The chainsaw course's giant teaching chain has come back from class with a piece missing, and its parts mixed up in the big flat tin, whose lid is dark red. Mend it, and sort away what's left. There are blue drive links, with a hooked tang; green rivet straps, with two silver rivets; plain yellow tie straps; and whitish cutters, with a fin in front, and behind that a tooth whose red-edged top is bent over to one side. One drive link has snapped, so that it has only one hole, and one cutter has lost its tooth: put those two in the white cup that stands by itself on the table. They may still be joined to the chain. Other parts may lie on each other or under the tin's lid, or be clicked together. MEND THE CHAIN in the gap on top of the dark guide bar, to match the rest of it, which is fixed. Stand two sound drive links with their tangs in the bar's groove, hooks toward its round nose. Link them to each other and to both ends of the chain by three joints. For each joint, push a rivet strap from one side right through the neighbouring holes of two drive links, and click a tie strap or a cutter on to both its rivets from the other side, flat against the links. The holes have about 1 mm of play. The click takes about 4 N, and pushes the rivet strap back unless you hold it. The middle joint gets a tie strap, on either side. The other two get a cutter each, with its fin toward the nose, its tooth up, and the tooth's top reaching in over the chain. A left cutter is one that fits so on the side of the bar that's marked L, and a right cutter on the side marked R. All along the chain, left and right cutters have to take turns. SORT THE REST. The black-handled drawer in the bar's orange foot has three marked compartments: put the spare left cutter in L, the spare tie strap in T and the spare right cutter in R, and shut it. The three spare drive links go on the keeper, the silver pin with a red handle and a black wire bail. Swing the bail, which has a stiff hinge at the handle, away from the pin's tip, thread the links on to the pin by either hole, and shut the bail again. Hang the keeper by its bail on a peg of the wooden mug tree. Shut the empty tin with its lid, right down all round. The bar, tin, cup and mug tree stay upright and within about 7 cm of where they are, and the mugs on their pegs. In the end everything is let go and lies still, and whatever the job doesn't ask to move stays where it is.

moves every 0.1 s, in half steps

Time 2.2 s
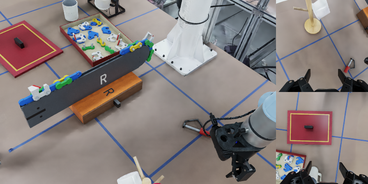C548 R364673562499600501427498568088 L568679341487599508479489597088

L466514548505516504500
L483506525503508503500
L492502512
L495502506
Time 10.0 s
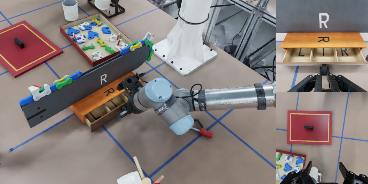C548 R364673562499600501427498568088 L494719413467587537574500567018

L530494465
L529494467
L528494468
L526494470
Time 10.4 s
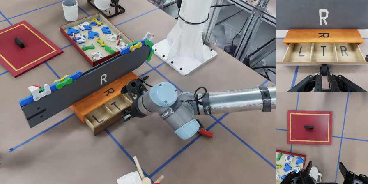C548 R364673562499600501427498568088 L498719409467587537574500567018

L524494473
L518494476
L516494479
L514494481
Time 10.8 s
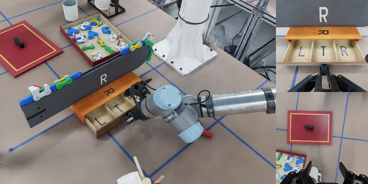C548 R364673562499600501427498568088 L501719406467587537575500567018

L514494481
L513494482
L512494484
L510494485
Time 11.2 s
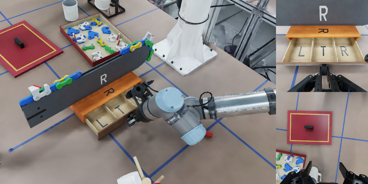C548 R364673562499600501427498568088 L502719404467587537575500567018

L510494485
L509494487
L508494488
L508494488
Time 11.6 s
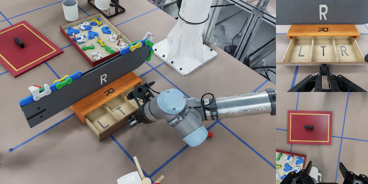C548 R364673562499600501427498568088 L504719403467587537575500567018

L506494490
L506494490
L505494491
L505494491
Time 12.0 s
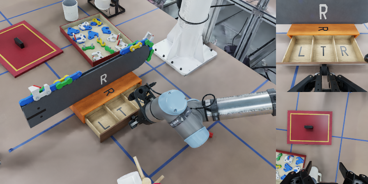C548 R364673562499600501427498568088 L505719402467587537575500567018

L505494491
L505494491
L505494491
L505494491
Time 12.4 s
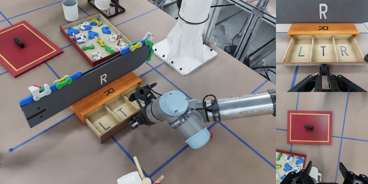C548 R364673562499600501427498568088 L505719401467587537575500567018

L505494491
L505494491
L504494493
L502494494
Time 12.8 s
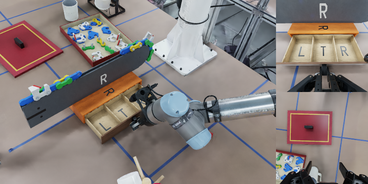C548 R364673562499600501427498568088 L506719401467587537575500567018

L501494496
L500494497
L500494497
L498494499
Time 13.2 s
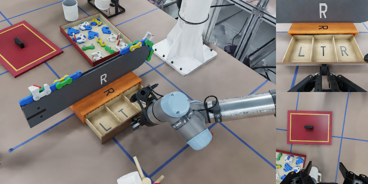C548 R364673562499600501427498568088 L506719400467587537575500567018

L498496499
hold
hold
hold
hold
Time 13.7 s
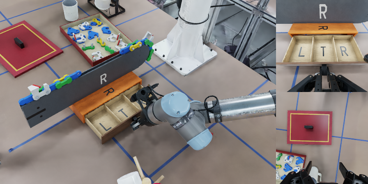C548 R364673562499600501427498568088 L506718400467587537575500566018

L500502500500500500517
L500502500500500500517
L500502500500500500517
L500502500500498500517
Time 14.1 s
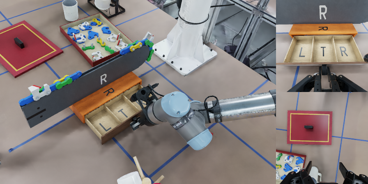C548 R364673562499600501427498568088 L506718400466587537575501566022

L500504500500498500512
L502504501
L503504503
L503504503
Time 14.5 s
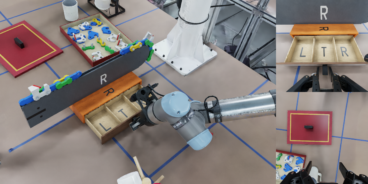C548 R364673562499600501427498568088 L506718400466586537574501567035

L503504503
L502504501
L502502501
hold
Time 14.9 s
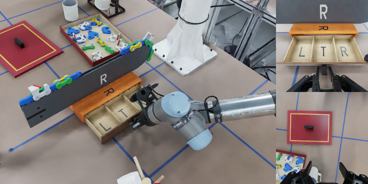C548 R364673562499600501427498568088 L506718400466587537574501567035

L504476495
L507452492
L508428488
L509410484
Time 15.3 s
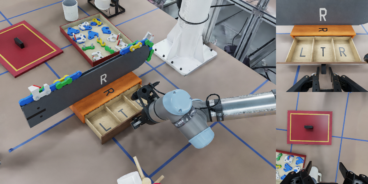C548 R364673562499600501427498568088 L507715400466587537574500567035

L507428485
L505448488
L504468493
L501482496
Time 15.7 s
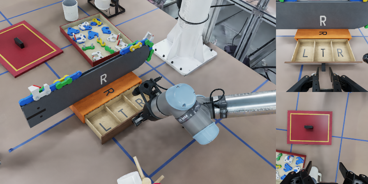C548 R364673562499600501427498568088 L508708399466587537574500567035

L500488497
L500494497
L498496499
hold
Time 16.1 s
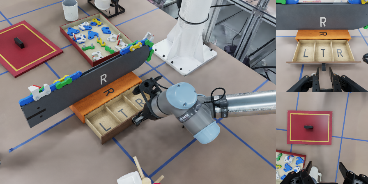C548 R364673562499600501427498568088 L508706398466587537574501567035

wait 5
R505504497
R523518486504496501500
R552540468509492502500
R587564449512488505500
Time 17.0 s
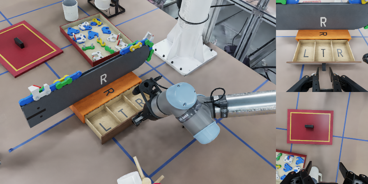C548 R367676561498600503426497567088 L508706398466587537574501567035

R626586432516482506500
R666606419515478507500
R705618411515474507500
R670594430510478506500
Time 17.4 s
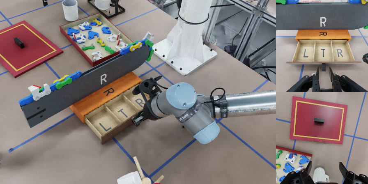C548 R384687552495599509421491560088 L508706398466587537574501567035

R695596431508476507500
R724596435503474505500
R684576451502480504500
R719578452499478502500
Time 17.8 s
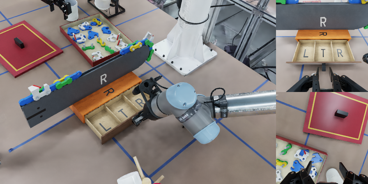C548 R405698544492599511416487553088 L508706398466587537574501567035

R748576462496478499500
R702558472496482499500
R731554478493482496500
R747546490490484494500
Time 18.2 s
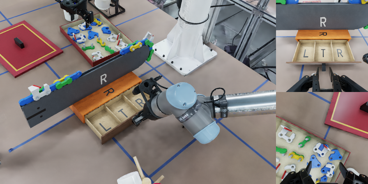C548 R431706540491599509412488546088 L508706398466587537574501567035

R698532495491488492500
R713526502489488491500
R711518511489490488500
R708510517489490488500
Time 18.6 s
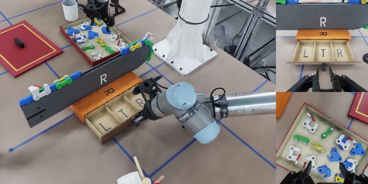C548 R461711540494600504409493541088 L508706398466587537574501567035

R688504518491492486500
R644500517492494488500
R596498512494496492500
R557498507497498495500
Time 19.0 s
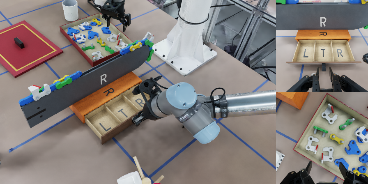C548 R478711541499600501408498538088 L508706398466587537574501567035

R529498504
R514498502
R507498501
R504498501
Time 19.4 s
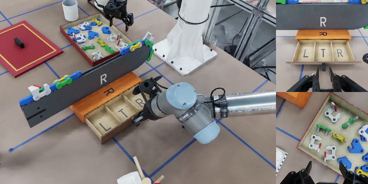C548 R482711542500600500408500538088 L508706398466587537574501567035

R503498500
hold
hold
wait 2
R497504500500500500460
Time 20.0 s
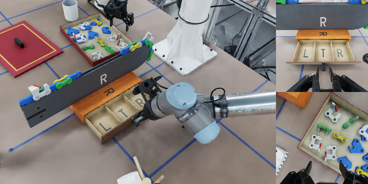C548 R482711542500600500407500538088 L508706398466587537574501567035

R497506500500500500460
R497508500500500500460
R496512502
R496512502500500500460
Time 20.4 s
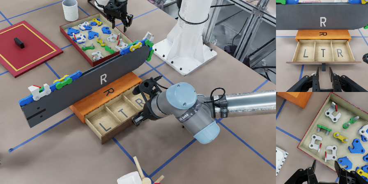C548 R482711542500600500407500538055 L508706398466587537574501567035

R496512502500500500460
R496514502500500500464
R494514500502500501464
R494514500502500501470
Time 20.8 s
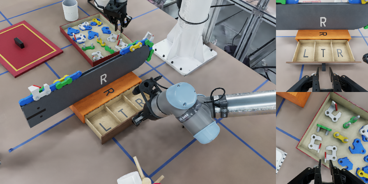C548 R482712542500600500407500538029 L508706398466587537574501567035

R494514500502500501483
R496518499
R497522500
R497526500
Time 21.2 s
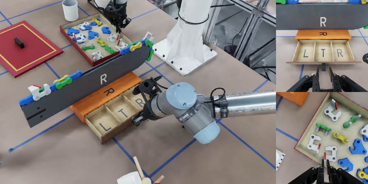C548 R481714542500600500407500538012 L508706398466587537574501567034

R497528500
R500528500
R500528500
R500524500
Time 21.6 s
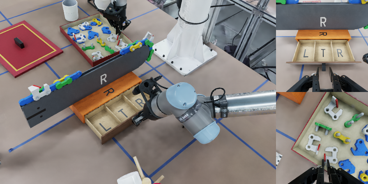C548 R481718542500600500407500538012 L508706398466587537574501567034

R500522500
R500520500
R500518500
R500516500
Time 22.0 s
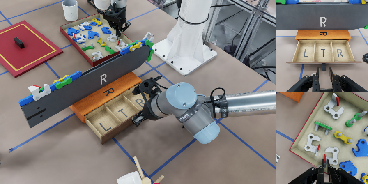C548 R481720542500600500407500538012 L508706398466587537574501567034

R501512498
R501510498
R501508498
R500506500
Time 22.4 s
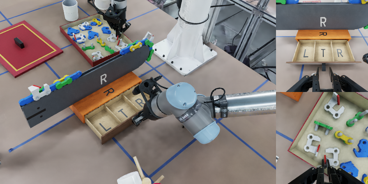C548 R481721542500600500407500538012 L508706398466587537574501567034

R500506500
R500504500500500500488
R500504500500500500488
R500502500500500500488
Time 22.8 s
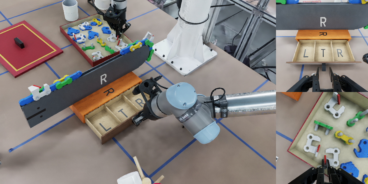C548 R481721542500600500407500538009 L508706398466587537574501567034

hold
R500500500500500500494
R500500500500500500495
R500500500500500500495
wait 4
R500484500
R500470500
R500454500
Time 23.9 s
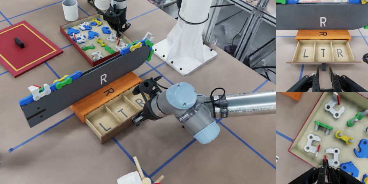C548 R482720542500600500407500538006 L508706398466587537574501567034

R499444502
R497438500
R497436500
R497450500
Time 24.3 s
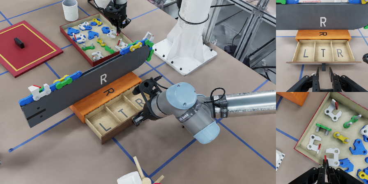C548 R482714542500600500407500538006 L508706398466587537574501567034

R499466502
R499478502
R499488502
R499492502
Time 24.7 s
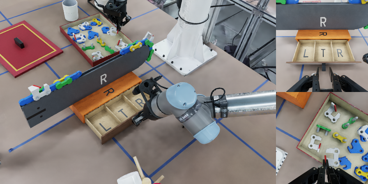C548 R482711542500600500407500538006 L508706398466587537574501567034

R497494500
R497496500
hold
hold
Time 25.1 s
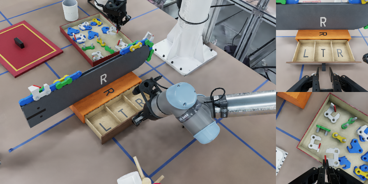C548 R481710542500600500407500538006 L508706398466587537574501567034

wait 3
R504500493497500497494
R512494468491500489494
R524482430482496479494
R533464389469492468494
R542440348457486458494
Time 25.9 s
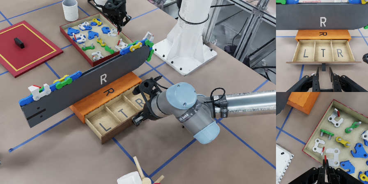C548 R483709537505600496407507537006 L508706398466587537574501567034

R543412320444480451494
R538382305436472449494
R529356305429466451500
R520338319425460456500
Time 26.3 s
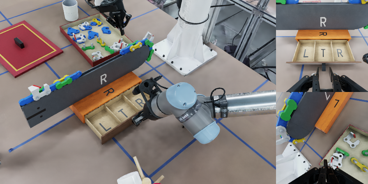C548 R488695512530591471409536521000 L508706398466587537574501567034

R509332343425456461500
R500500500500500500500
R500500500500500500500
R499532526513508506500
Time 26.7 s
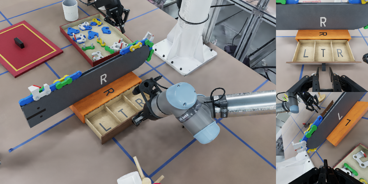C548 R489685502541582460412547507000 L508706398466587537574501567034

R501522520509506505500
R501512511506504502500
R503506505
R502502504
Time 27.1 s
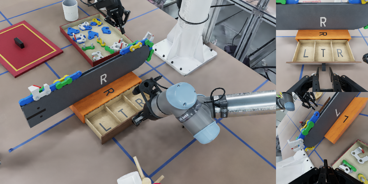C548 R489688504538585463411544511000 L508706398466587537574501567034

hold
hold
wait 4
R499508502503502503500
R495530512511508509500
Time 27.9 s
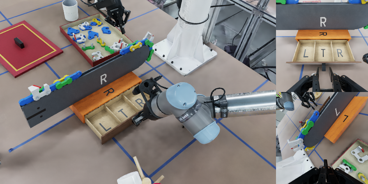C548 R489688504538585463411544512000 L508706398466587537574501567034

R491558529522516517500
R485586551533524529500
R475606574542530540500
R468612594546532548500
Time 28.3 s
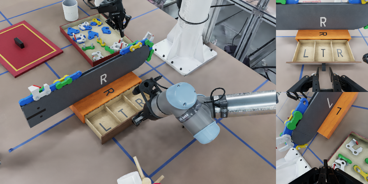C548 R488697509525592471409532525000 L508706398466587537574501567034

R461604606546530551500
R460586603540524548500
R466562585531516540500
R476538558520510528500
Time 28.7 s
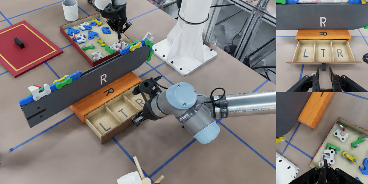C548 R483708521504599486408509538000 L508706398466587537574501567034

R485522535511504518500
R491510519506502508500
R495504509
R499502504
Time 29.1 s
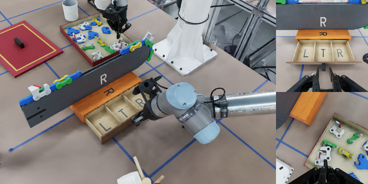C548 R482710524498599490408503540000 L508706398466587537574501567034

hold
hold
hold
hold
L493460518514504502535
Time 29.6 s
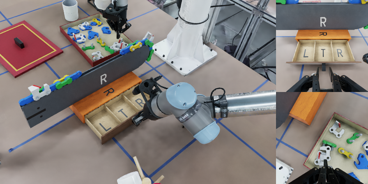C548 R482710525498600490408502540000 L508706398466587537574501567034

L488420535527508505535
L481380552542510507535
L477354563549512508535
L478340568553514509522
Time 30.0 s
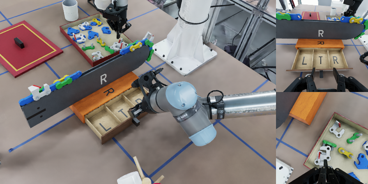C548 R482710525498600491408502540000 L505694404465579551577493564066

L478334571555514510508
L479332569555516510500
L481332571555516510500
L481332571555516510500
